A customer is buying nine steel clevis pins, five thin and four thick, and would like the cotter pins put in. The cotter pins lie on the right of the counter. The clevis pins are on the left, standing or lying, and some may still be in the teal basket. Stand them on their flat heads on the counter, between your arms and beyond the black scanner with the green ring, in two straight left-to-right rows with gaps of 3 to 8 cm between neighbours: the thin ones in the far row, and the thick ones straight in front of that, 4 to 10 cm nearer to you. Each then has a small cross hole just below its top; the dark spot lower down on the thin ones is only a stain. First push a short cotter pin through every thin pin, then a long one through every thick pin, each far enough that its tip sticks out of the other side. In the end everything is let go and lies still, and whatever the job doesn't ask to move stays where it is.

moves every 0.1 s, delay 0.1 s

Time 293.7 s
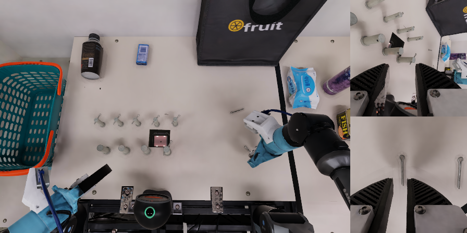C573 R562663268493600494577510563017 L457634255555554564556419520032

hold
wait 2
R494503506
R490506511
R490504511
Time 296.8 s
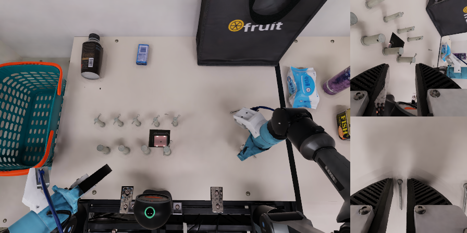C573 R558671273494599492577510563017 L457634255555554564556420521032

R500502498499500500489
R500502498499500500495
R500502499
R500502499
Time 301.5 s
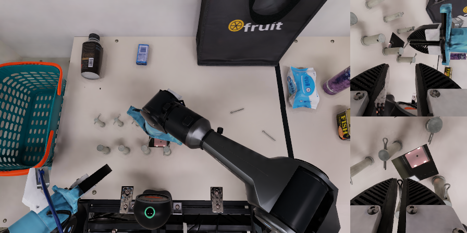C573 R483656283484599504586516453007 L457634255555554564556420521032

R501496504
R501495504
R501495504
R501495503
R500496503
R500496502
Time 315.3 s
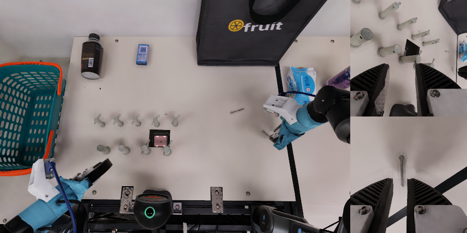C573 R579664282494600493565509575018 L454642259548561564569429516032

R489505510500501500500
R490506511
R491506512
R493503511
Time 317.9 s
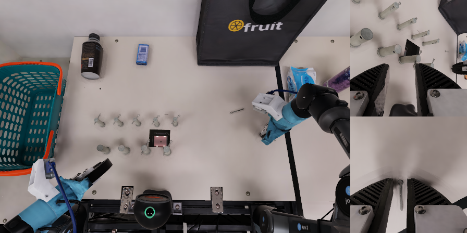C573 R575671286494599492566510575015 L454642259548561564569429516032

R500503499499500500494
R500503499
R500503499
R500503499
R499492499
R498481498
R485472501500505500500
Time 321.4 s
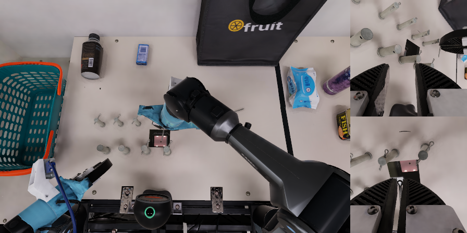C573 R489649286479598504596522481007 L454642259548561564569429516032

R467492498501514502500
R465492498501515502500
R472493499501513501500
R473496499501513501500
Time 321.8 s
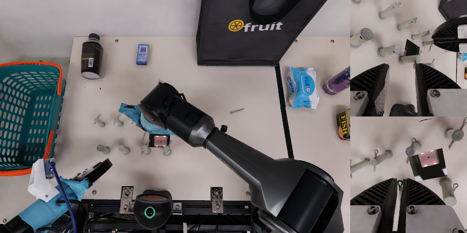C573 R477647285477597508591524465007 L454642259548561564569429516032

R477499499500512501500
R481500500500510500500
R487504501501508499500
R492507502501505499500
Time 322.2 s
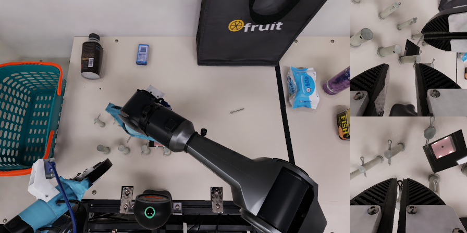C573 R469649284477597510585525453007 L454642259548561564569429516032

R495508503501504499500
R495507504501503499500
R495503505
R496502505
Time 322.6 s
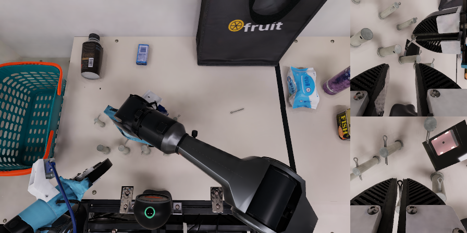C573 R467653283479597509583522449007 L454642259548561564569429516032

R497502506503500501500
R498503506503500501500
R500505505
R501503504
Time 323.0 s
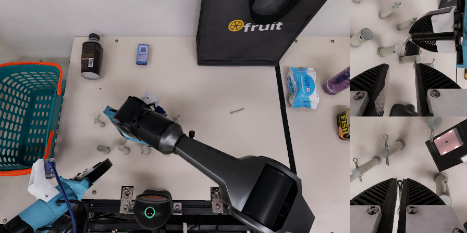C573 R466654283479597510582523448007 L454642259548561564569429516032

R501501504
R501499504
R501498504
R501499504
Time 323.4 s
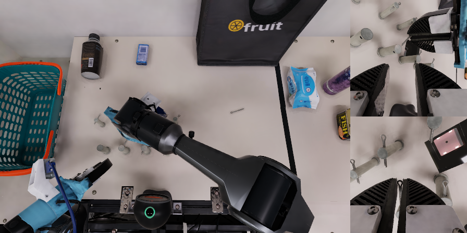C573 R466655283479597510582523448007 L454642259548561564569429516032

R501499504
R501498502
R500499501
hold
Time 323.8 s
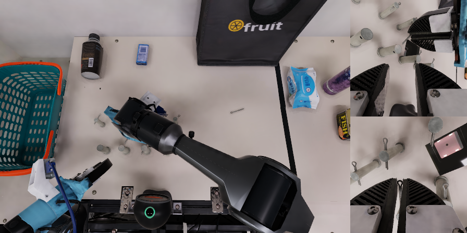C573 R466655284479597511582524449007 L454642259548561564569429516032

hold
R500501500
R500502499
R499502498
R499501498
R499500498
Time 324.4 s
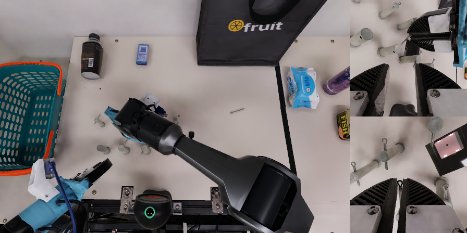C573 R466656284479597512583524449007 L454642259548561564569429516032

R499500498
hold
hold
hold
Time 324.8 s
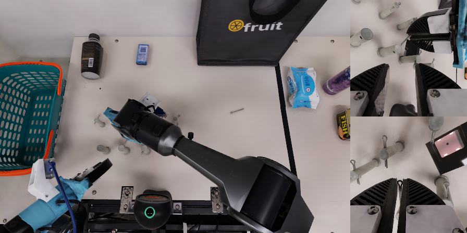C573 R466656283479597512583524449007 L454642259548561564569429516032

hold
hold
hold
R500501500
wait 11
R500500499500499500500
R500500499501498500500
hold
hold
hold
hold
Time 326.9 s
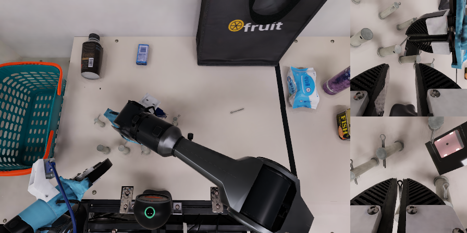C573 R466656283479597512583524450007 L454642259548561564569429516032

hold
hold
R500498501
R500498501
R500498501
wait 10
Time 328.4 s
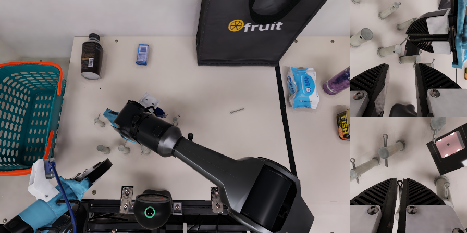C573 R466656283479597512583525451007 L454642259548561564569429516032

hold
hold
hold
R501500500500498499500
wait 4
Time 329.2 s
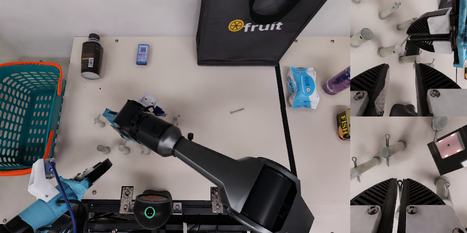C573 R466655283479597512584524452007 L454642259548561564569429516032

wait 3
R499502500
R499502501
R499502501
R500503500
R500503500
R500503500
R500503500
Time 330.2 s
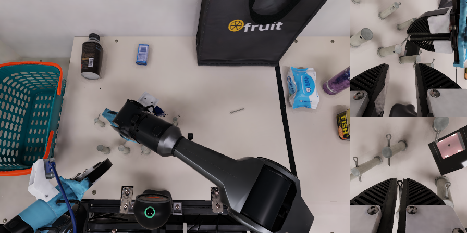C573 R465655283479597512584525452007 L454642259548561564569429516032

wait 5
R499500497
R497500495500499500500
R496500493500498500500
R497500494
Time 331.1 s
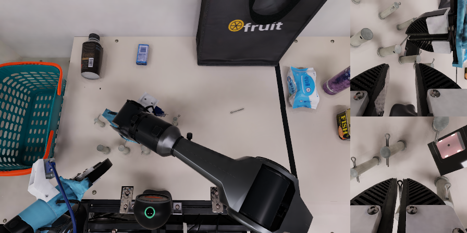C573 R465656283479597512585524453007 L454642259548561564569429516032

R498500496
R499500498
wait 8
R499500497500503500500
R497501495500507501500
R496501492499506501500
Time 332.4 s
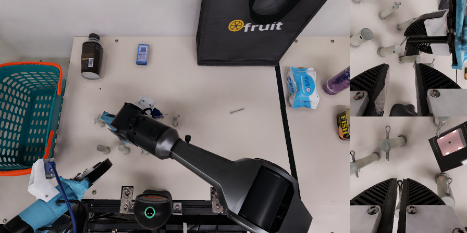C573 R464656281479597512585524453007 L454642259548561564569429516032

R496500492500505501500
R497499495
R497499496
R496499495
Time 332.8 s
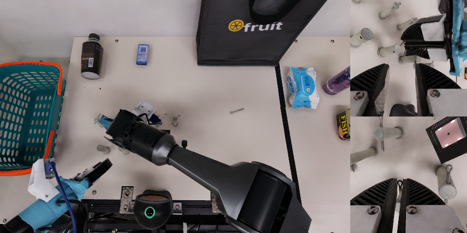C573 R463656278480597512583523449007 L454642259548561564569429516032

R497499496
R497499496
R497499497
R498499498
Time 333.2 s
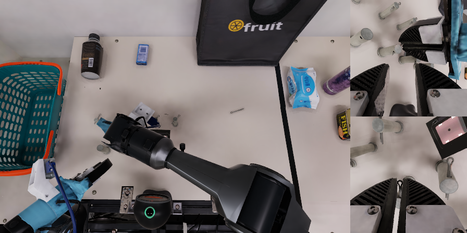C573 R462656276480597512583524449007 L454642259548561564569429516032

hold
hold
R500499502
R500499502
hold
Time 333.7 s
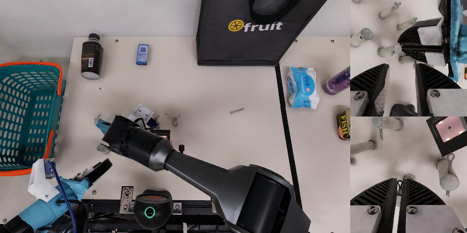C573 R462656276480597512583524449007 L454642259548561564569429516032

hold
R500499501500500500512
R500499500500500500512
R500499500500500500508
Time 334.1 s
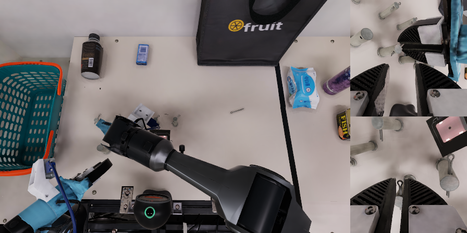C573 R462656276479597513582524449013 L454642259548561564569429516032

hold
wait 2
R506489504 L495505500499499504500
R513480508500499500500 L490509501499499508500
R524475512501492497500 L481517502497499514500
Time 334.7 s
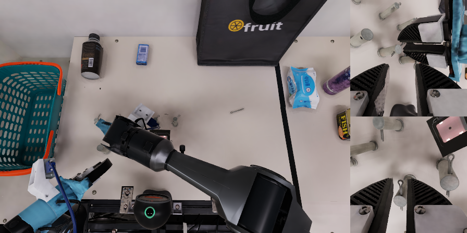C573 R462655276479597513582525449017 L453642260547561564570430516032

R532475516502485495500 L475522502495499519500
R525483512501487496500 L480518501496499515500
R525490509501484496500 L477518500496499516500
R526494508501481495500 L474520500495499518500
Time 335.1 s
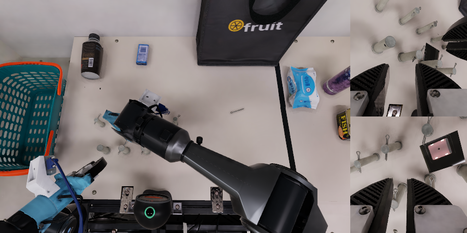C573 R470648282481597514589523461017 L447648261535570562579442520032

R531498509501477493500 L471523499494499520500
R534500509501475493500 L470523498493499520500
R535503509501475493500 L474520497493499517500
R534503508501475493500 L477517496494499514500
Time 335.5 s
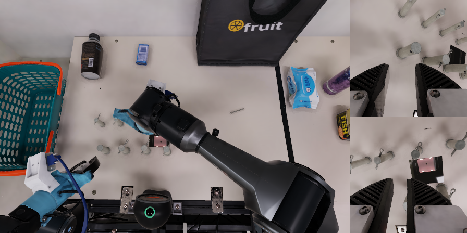C573 R479646286483598512597519484017 L438654261521578559589460522032

R532504508501475493500 L482514496495499511500
R531504507501474494500 L486511496495499508500
R531504506500474494500 L491508496496499505500
R532504506500474494500 L495505496497499503500
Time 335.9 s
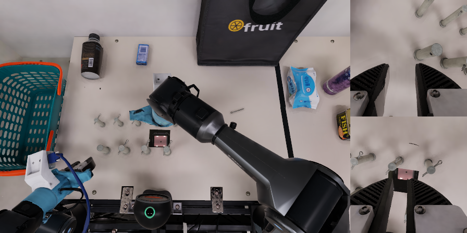C573 R490647290487599511599512512017 L433657261511582556593471524032

R532504506500475495500 L497504496
R532505506500475495500 L497504496
R531505506500475495500 L497503497
R531505506501474495500 L497503497
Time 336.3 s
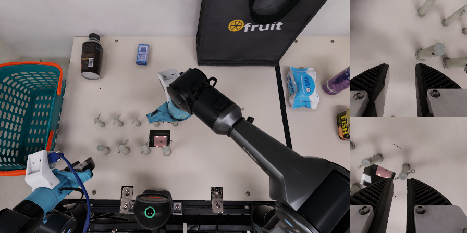C573 R500648293490599509592506539017 L433658261510583555593472524032

R531505506500474495500 L498503497
R531505507500474496500 L499502498
R531505507500474496500
R532505506500474496500
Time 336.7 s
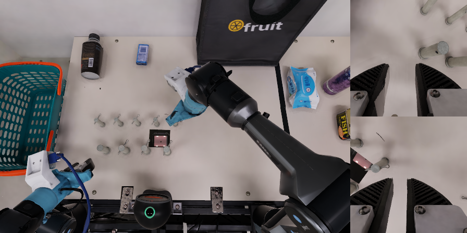C573 R511650296492599508577501564017 L432658260509584554593473525032

R531505506500475496500
R531505506500475496500
R531505506500474496500
R531505507500474496500
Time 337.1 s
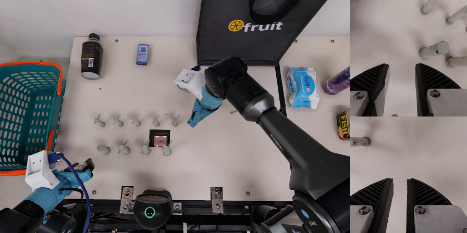C573 R522651299495600507556497583017 L432658260509584554593473525032

R531505507500474496500
R532505507500474496500
R533505507499474496500
R533505507499474496500
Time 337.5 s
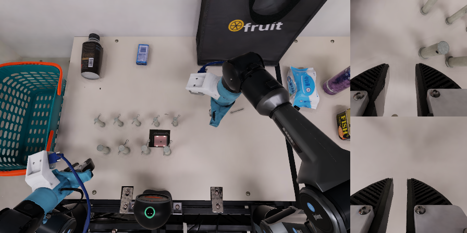C573 R532652301496600506530496595017 L432658260509584554593473525032

R534506506499474496500
R534508505498474496500
R533510504497474496500
R533512504497475496500
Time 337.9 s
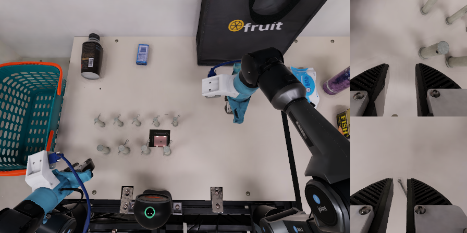C573 R543653305498600505502495600017 L432658260509584554593473525032

R530515502495477496500
R526517501495480497500
R517514499495486498500
R512514499495491499500
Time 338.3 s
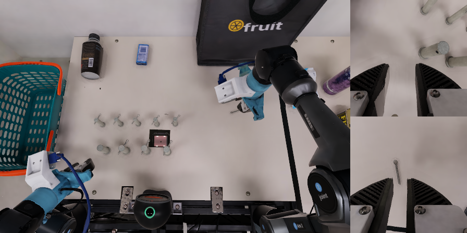C573 R552656306500600503477498597017 L432658260509584554593473525032

R509515498494493499500
R508516498494495499500
R507513499495495500500
R505511500497497500500
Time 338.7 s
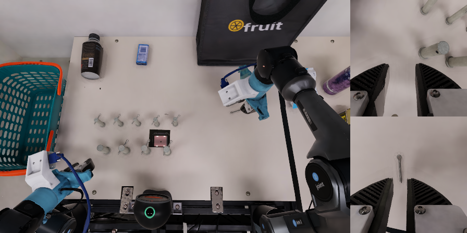C573 R555660306501600498470502595017 L432658260509584554593474525032

R503511500
R501511500
R501513500
R501512499
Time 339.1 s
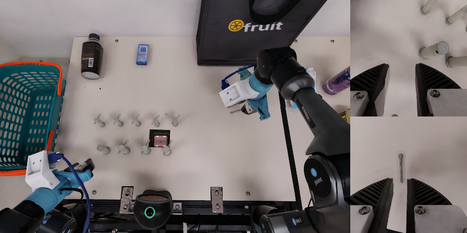C573 R556661306501600497468503595017 L432658260509584554593474525032

R501509499
R501507498
R501506498
R501506498
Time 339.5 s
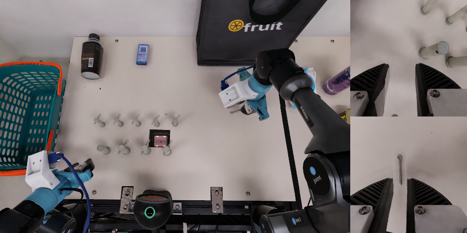C573 R556663306501600497468503595017 L432658260509584554593474525032

R501506498
R501505498
R501503499
hold
hold
